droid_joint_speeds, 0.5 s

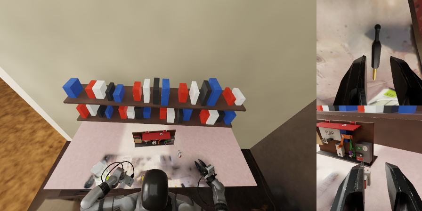R joints 47 -68 -32 -16 79 -18 42, 236 -267 183, 85 53 -4, 53 -85 -1, 24. L joints 67 93 56 -48 8 17 -69, 137 249 34, 3 7 -100, -93 37 0, 27. Camera -69 12 1021, 70 1 -72, 4 -100 3

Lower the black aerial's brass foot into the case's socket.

[0.00, 0.00, 0.00, 0.00, 0.00, 0.00, 0.00, 0.69, 0.04, 0.06, -0.09, 0.02, 0.03, 0.04, 0.12, 0.65]
